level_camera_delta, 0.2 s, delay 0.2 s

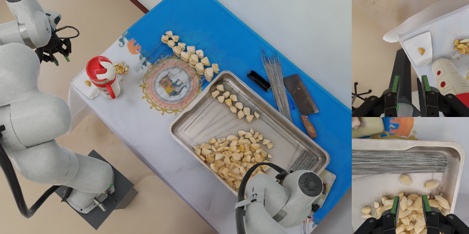R 395 1234 48, 6 100 0, -64 4 -77, 42. L -460 1166 554, 7 98 -16, 92 0 39, 41. Camera 1363, 0 97 26, 100 0 0

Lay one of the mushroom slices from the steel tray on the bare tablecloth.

R504547518501524508501 L500500500500500500501
